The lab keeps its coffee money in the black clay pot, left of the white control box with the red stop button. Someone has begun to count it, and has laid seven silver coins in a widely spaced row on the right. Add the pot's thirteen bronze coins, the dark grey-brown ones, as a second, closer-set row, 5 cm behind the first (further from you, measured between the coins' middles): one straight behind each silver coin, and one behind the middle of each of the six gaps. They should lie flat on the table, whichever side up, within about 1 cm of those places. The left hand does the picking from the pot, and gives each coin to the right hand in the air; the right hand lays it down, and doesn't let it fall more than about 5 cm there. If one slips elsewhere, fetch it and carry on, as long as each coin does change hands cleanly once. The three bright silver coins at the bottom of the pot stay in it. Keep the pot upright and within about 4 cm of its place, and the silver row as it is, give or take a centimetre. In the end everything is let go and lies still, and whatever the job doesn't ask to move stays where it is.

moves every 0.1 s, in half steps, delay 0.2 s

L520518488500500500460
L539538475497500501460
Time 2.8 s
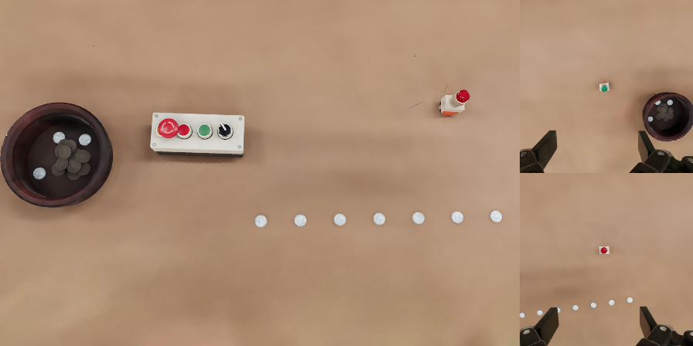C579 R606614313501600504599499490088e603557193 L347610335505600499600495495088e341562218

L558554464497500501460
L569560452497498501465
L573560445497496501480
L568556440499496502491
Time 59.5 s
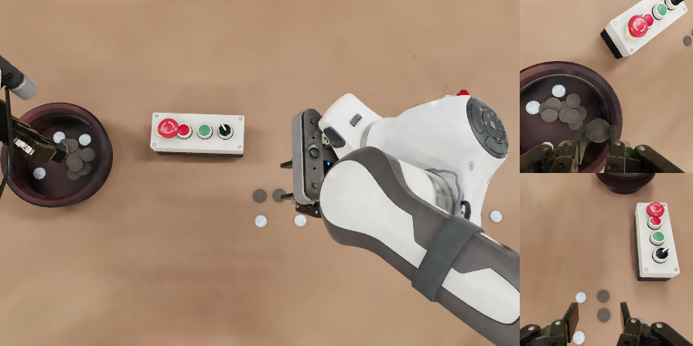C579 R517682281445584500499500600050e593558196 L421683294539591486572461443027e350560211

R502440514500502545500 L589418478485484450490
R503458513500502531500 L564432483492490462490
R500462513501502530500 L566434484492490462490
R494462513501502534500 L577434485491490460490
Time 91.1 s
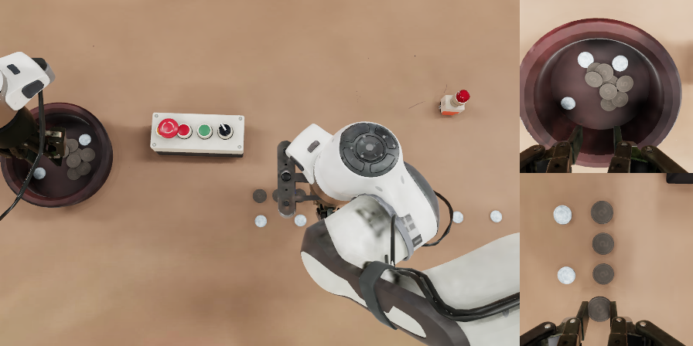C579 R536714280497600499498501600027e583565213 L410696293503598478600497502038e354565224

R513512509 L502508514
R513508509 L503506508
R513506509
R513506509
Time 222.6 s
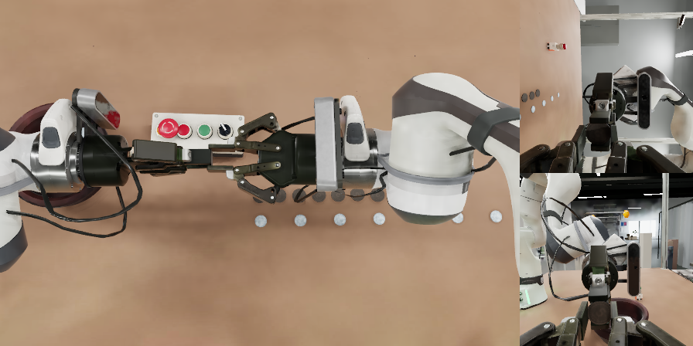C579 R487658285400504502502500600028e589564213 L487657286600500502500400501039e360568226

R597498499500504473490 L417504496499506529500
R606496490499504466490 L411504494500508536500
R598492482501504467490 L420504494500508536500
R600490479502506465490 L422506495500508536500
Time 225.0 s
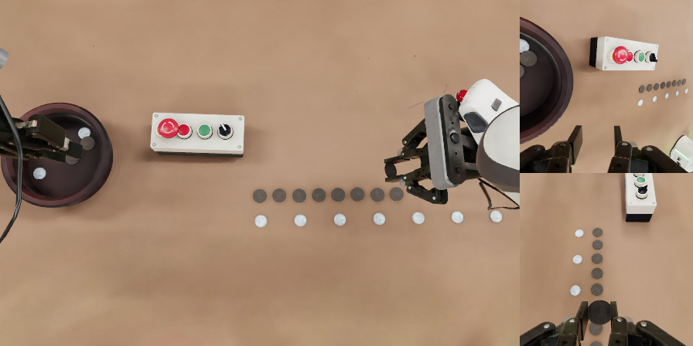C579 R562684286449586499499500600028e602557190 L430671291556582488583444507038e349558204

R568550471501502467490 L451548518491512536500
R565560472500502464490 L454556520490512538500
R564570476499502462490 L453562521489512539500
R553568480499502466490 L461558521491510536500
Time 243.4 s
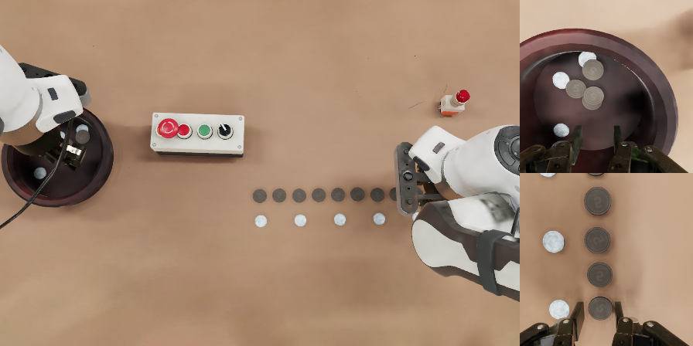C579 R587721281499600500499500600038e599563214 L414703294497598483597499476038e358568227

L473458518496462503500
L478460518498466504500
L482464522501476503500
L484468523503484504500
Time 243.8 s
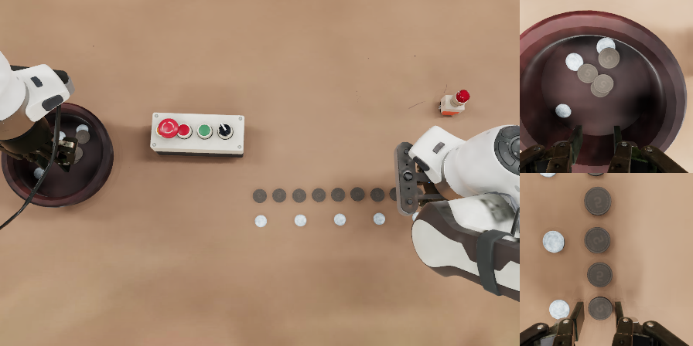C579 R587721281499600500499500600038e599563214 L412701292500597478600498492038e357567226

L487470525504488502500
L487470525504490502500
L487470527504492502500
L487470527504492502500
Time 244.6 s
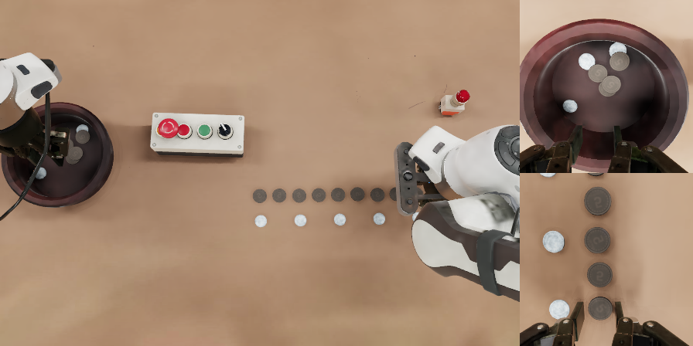C579 R587721281499600500499500600038e599563214 L410698294501597477600499500038e356566225

L501506498
L501506498
L500506500
L500506500
L502506501
L502506501
L502506501
L502506501
L502504501
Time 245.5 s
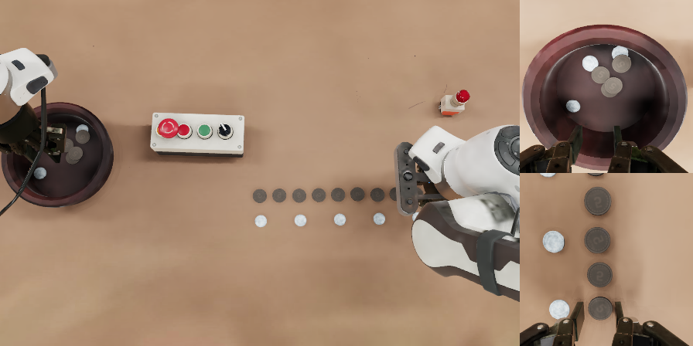C579 R587721281499600500499500600038e599563214 L410697295501597477600500501038e355566224

hold
hold
L503500504
L500500504
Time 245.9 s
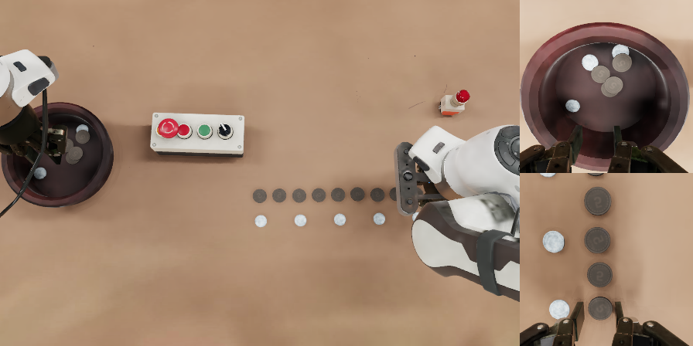C579 R587721281499600500499500600038e599563214 L410697294500597477600500501038e356566225

L500500504
L500500504
L500500504
L503500504
L501500503
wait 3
L512520515512508499500
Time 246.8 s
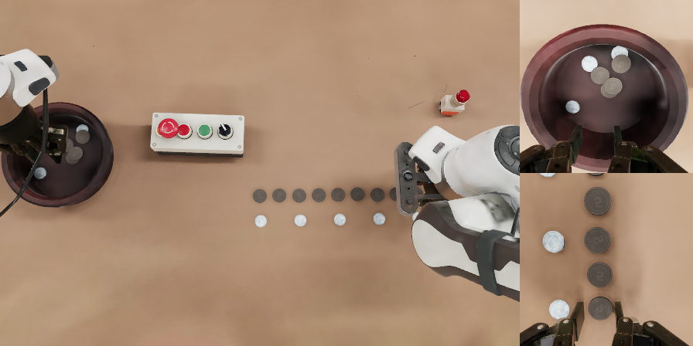C579 R587721281499600500499500600038e599563214 L410697295500597478600500501038e356566225

L524538532521516497500
L527558531530522497500
L524568519530524497500
L513554502521518499500
L499548493513512500500
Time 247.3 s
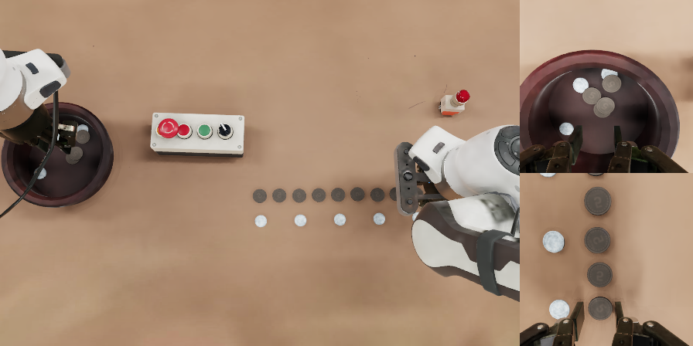C579 R587721281499600500499500600038e599563214 L413702301500599490600499493038e357567226

L489538495509508500500
L486534497509506500500
L485532499508504502500
L486528497506504501500
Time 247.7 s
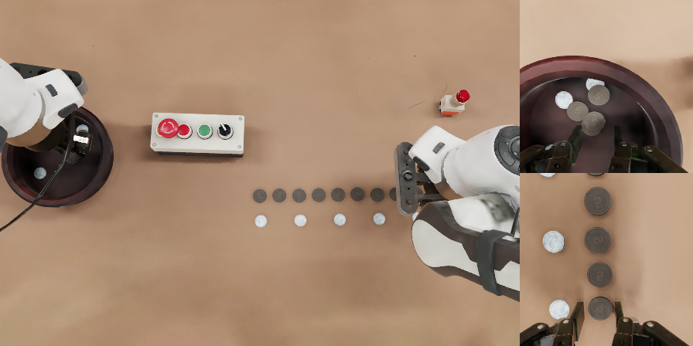C579 R587721281499600500499500600038e599563214 L416709301501600497599499485038e359569229

L487524496
L487520496
L485516495
L485512495
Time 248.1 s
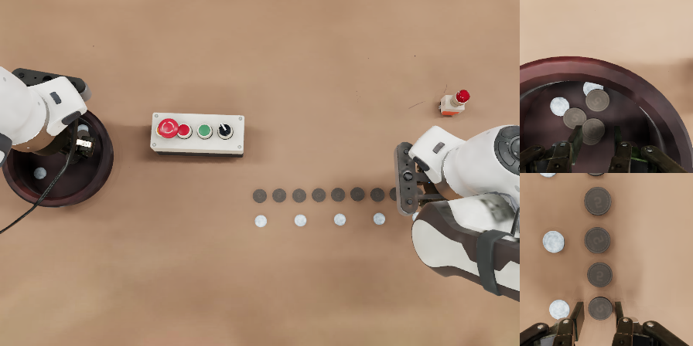C579 R587721281499600500499500600038e599563214 L416713301501600500599499483038e360571231

L485510495
L485508495
L485508495
L485506495
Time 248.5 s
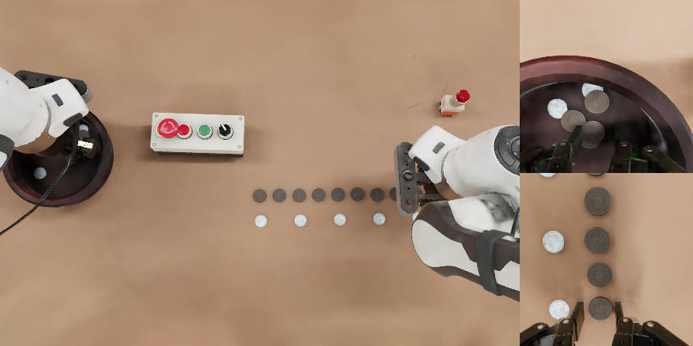C579 R587721281499600500499500600038e599563214 L416715301501600500598499483038e360571231

L485506495
L485506495
L485506495
L487506496
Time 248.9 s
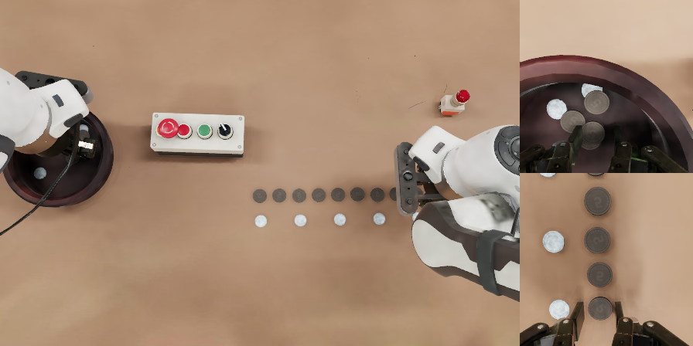C579 R587721281499600500499500600038e599563214 L416716301501600500598499483038e360572232

L491504496
L495500497
L496500498
L496500498
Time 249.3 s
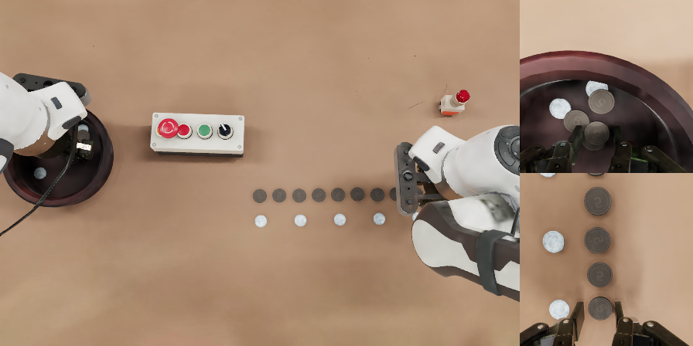C579 R587721281499600500499500600038e599563214 L415717301501600501599500483038e361572232

L496500498
L496500498
L496500498
L496500498
L496500498
L496498498
L496498498
L496500498
L496500498
L496500498
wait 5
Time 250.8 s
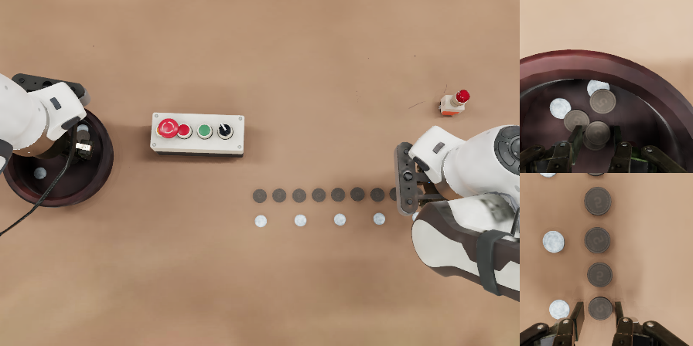C579 R587721281499600500499500600038e599563214 L414717301500600501599500483038e361571231

hold
L501498498
hold
hold
L501496498
L501496498
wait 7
L502498501
L504498502
L504498502
L504498502
hold
hold
hold
hold
hold
hold
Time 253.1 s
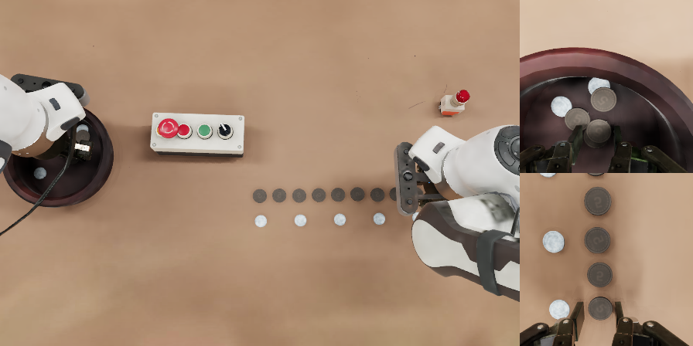C579 R587721281499600500499500600038e599563214 L414716301500600501599500483038e361571231

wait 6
L502502501500498500462
L502502501500498500462
L502502501500498500462
L500502500500500500473
L496506500499500502488
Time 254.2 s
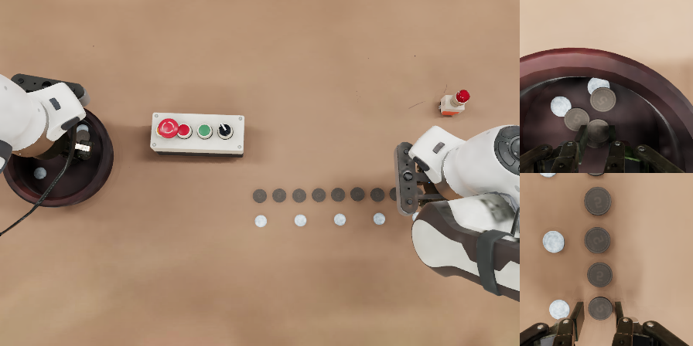C579 R587721281499600500499500600038e599563214 L415716301500600501599500483019e361571231

L496506500
L497506501
L500500500
hold
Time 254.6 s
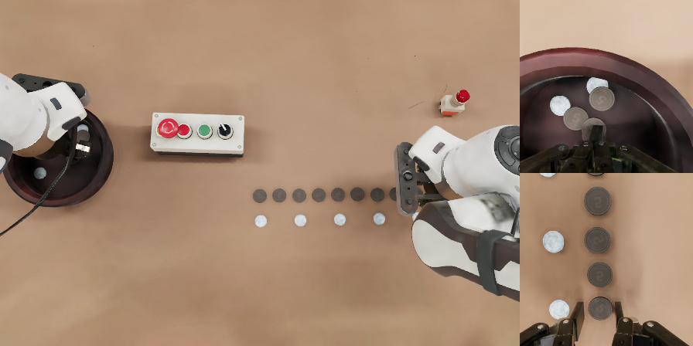C579 R587721281499600500499500600038e599563214 L415716301500600501599500483000e361571231

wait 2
L499470497497498501538
L496440496496496500538
L492416489484488501538
L490400484473478500526
L484402474465474498514
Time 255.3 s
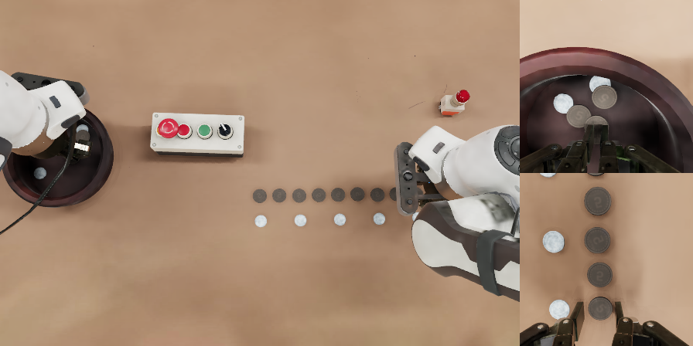C579 R587721281499600500499500600038e599563214 L413712300498600498599502486024e360570229

L479412471463474497500
L486444479474482494500
L495470488484492492500
L506490492493498492500
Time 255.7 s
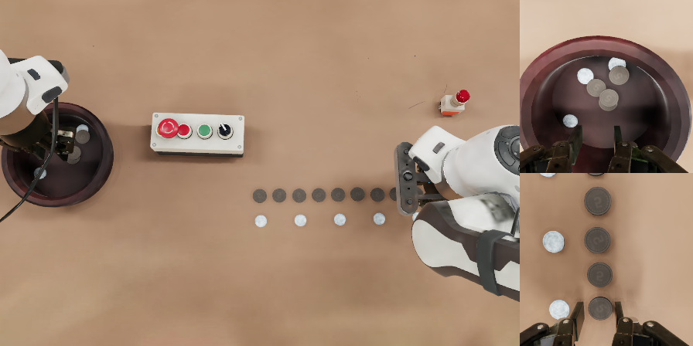C579 R587721281499600500499500600038e599563214 L410700297497598483600503499038e357567226

L511496492495502493500
L513496493495502493500
L512496495495502493500
L507496499496502494500
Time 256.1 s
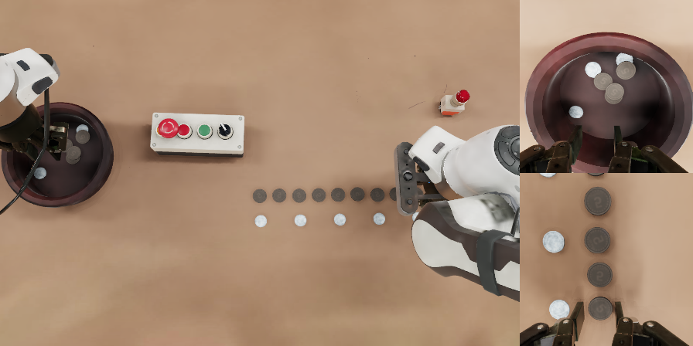C579 R587721281499600500499500600038e599563214 L409698296498598479600502502038e356567225

L504498502
hold
hold
hold
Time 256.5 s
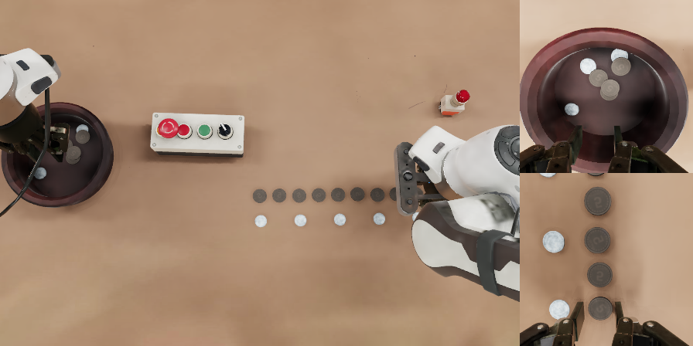C579 R587721281499600500499500600038e599563214 L410698296500597478600500501038e356567226

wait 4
L507518517509500500500
L514534534515500501500
L520554541526500502500
L516570539530500502500
L509562527527500505500
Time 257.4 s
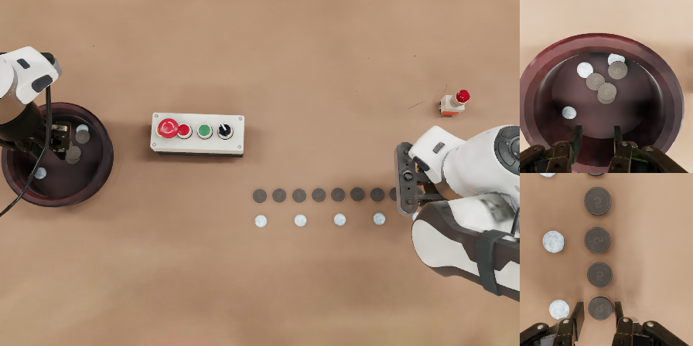C579 R587721281499600500499500600038e599563214 L411699298502598480600498501038e356567226

L501558512521500506500
L492548507517500506500
L489540508515500505500
L487536507515500505500
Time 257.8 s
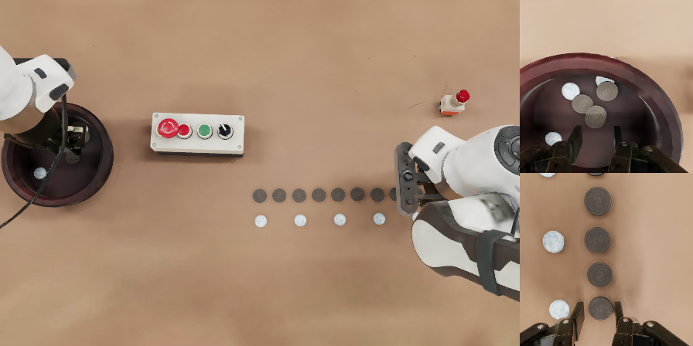C579 R587721281499600500499500600038e599563214 L415708301503599489600497500038e358570230

L487530507513498506500
L488526505513498506500
L491522504511500505500
L491518504511500505500
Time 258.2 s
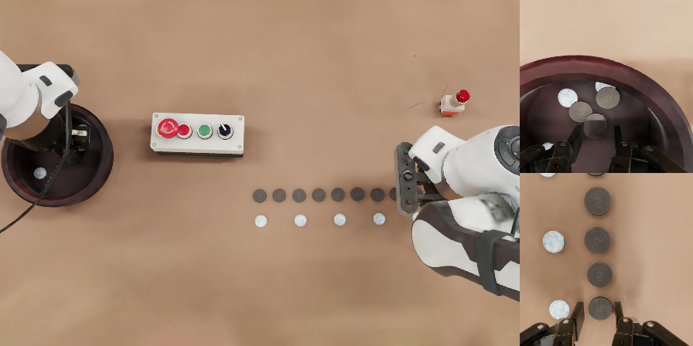C579 R587721281499600500499500600038e599563214 L414712301503600491600497500038e359571232

L490516502511500505500
L489514504511500505500
L489514504511500505500
L489512504511500505500
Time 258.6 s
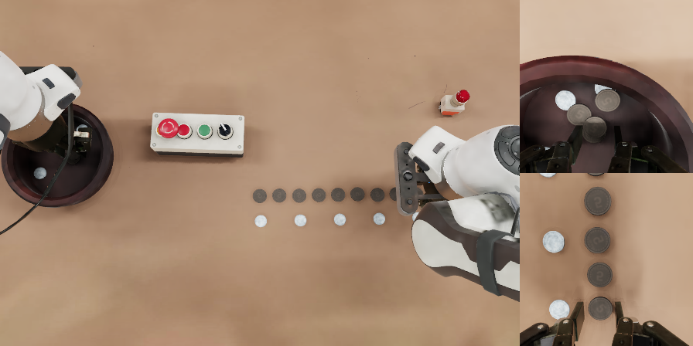C579 R587721281499600500499500600038e599563214 L414714301503600491600497500038e360572233

L489512504511498505500
L490510502509498504500
L490510502508500506500
L492510503509500504500
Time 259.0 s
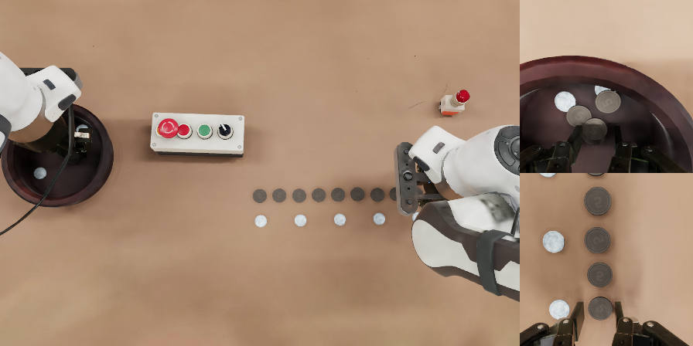C579 R587721281499600500499500600038e599563214 L414715301503600491600497500038e360572233

L492510503509500504500
L493510501509500504500
L494508499505500503500
L496504498
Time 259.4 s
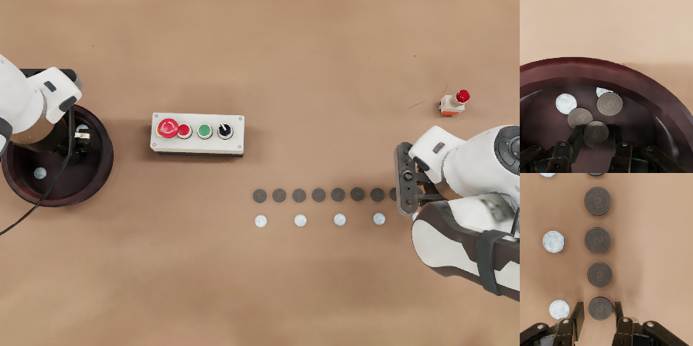C579 R587721281499600500499500600038e599563214 L414716302501600494600499500038e360572233

hold
hold
hold
hold
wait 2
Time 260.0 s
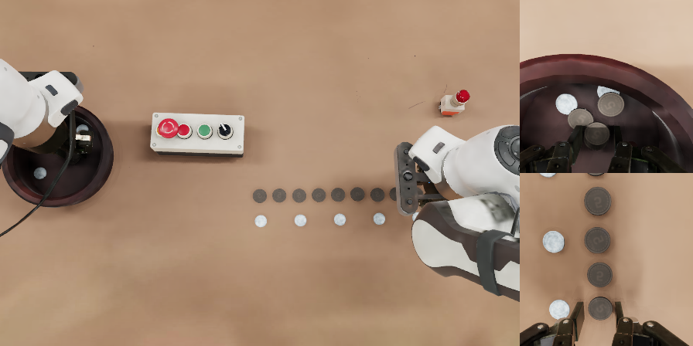C579 R587721281499600500499500600038e599563214 L414717302501600495600499500038e361572233

hold
hold
hold
hold
hold
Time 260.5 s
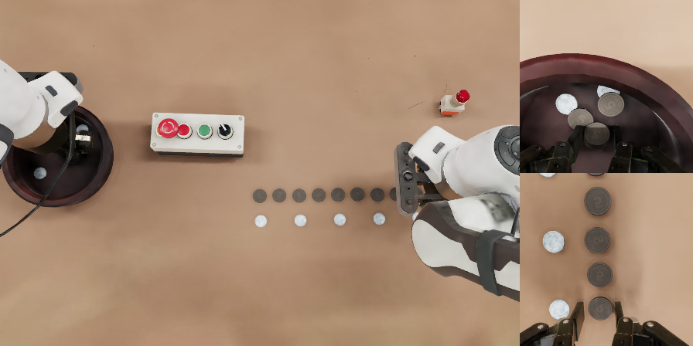C579 R587721281499600500499500600038e599563214 L414717302501600496600499500038e361572233

hold
L497500501
L497498501
L497498501
L497496501
L497496501
L497498501
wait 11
L501498498499500502462
L501498498499500502462
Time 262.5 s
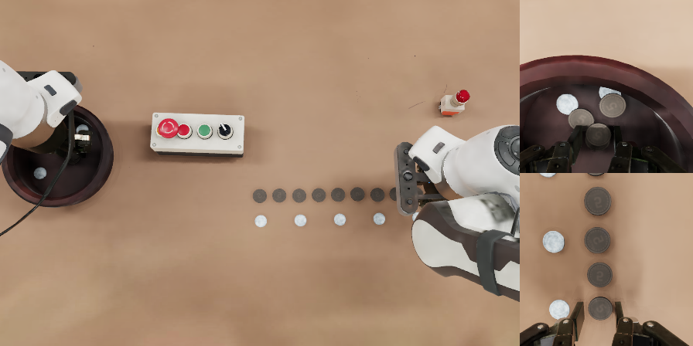C579 R587721281499600500499500600038e599563214 L413717302501600496600499500038e361572233

L501498498499500502462
L506500496500500500473
L506500496500500500473
L505500498500500500473
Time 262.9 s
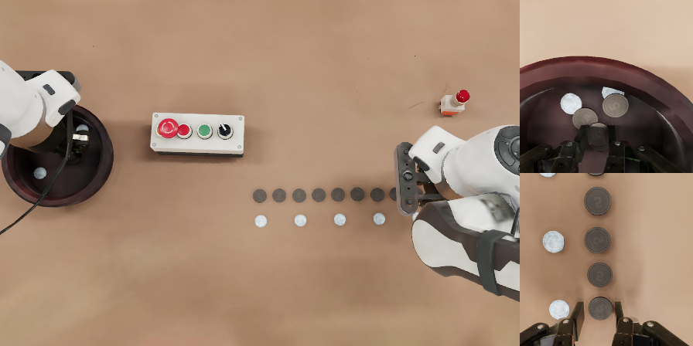C579 R587721281499600500499500600038e599563214 L413716302500600496600500500027e361572232

hold
hold
hold
hold
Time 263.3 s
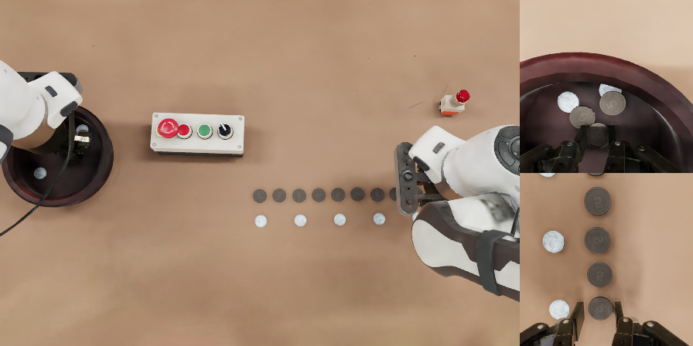C579 R587721281499600500499500600038e599563213 L413716301500600496600500500027e361572232

R499494502500500500512 L501494503
R499488502500500500512 L501490503
R500466500500500500511 L501456503503498499490
R500446500 L499424502
R501418498 L497394496507500499490
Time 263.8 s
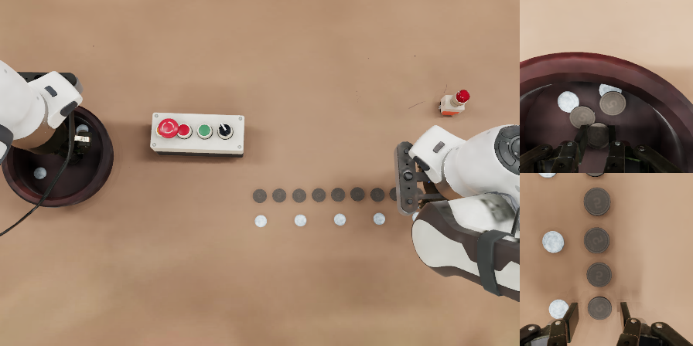C579 R587720281499600500499500600050e599563212 L413716301500600496600500500027e361572232

R499398497 L496376489510500498490
R493394496499500515500 L509376482507500481490
R488398496500500531500 L517384475504498466490
R477408497500496545500 L530396471499500453490
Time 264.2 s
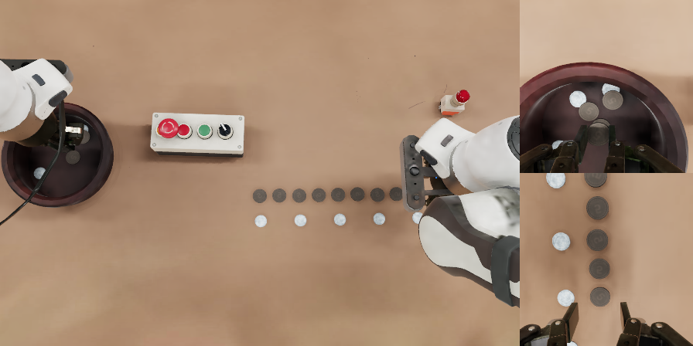C579 R586709282499600500500500600050e600559202 L414701303501600501600499500027e357566224

R471416499500496549500 L532406476500502446490
R459422502501496552500 L544416480504502444490
R443422507500496554500 L554422482506502443490
R424422513502496555500 L566428480506500443490
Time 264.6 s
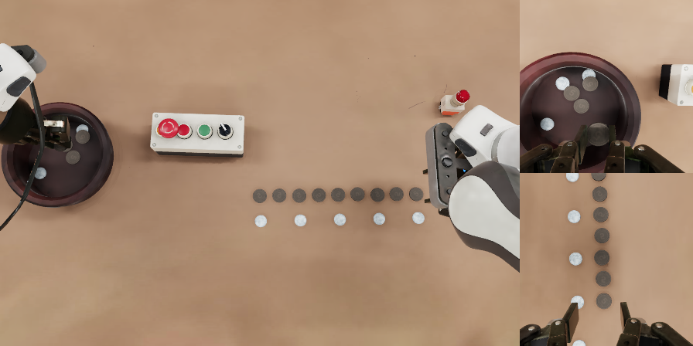C579 R583697281479598499501501600050e601557191 L419688300521598498598479502027e353561214

R411422518501494556500 L574432481508500444490
R404428521501494552500 L575440484508500448490
R404434521502496550500 L574446486509500451490
R419448522503496539500 L558458491506498461490
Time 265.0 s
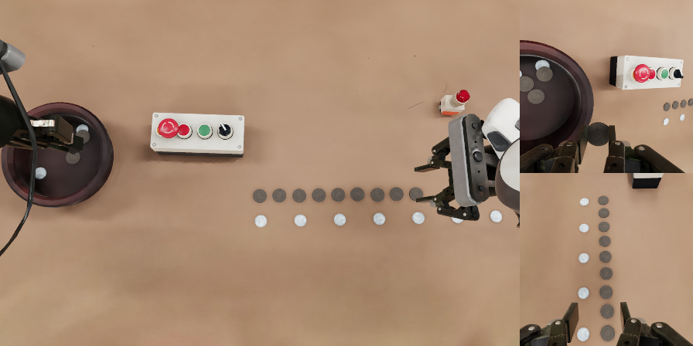C579 R573686280453588499500501600050e603556185 L430677296549587498587451502027e351559207

R420452520501496538500 L559462489505498462490
R416452520503496539500 L564460489506498461490
R421456523502498537500 L563462487505500462490
R418460526502498537500 L568464485506500461490
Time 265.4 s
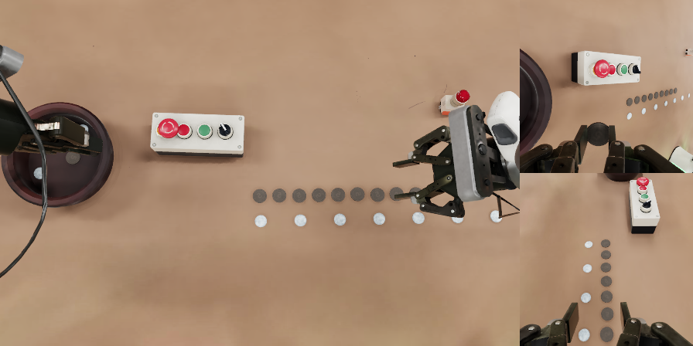C579 R561678281436577498499502600050e604556185 L441671293566575499575434502027e351558206

R414464528501498538500 L572466487505500460490
R416468529502498537500 L570470490504498462490
R413474530501498538500 L573476492504498462490
R410478533501498538500 L576480496505498460490
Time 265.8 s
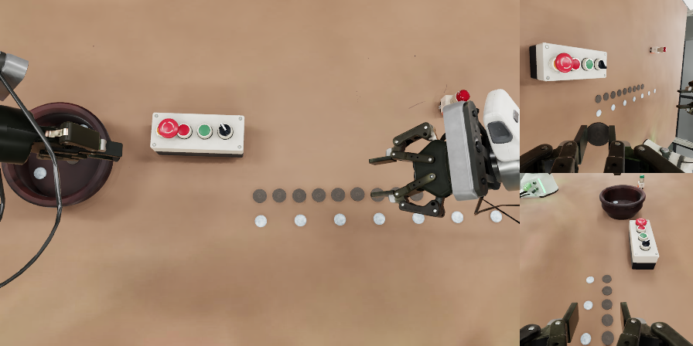C579 R549671280423564498499501600050e604556186 L451666290579561499561421501027e352558205

R413484535500498536500 L576484500504498462490
R410488536500498536500 L579486504505498460490
R408488537499498538500 L585484509505496460490
R410492536500498536500 L580484514505496460490
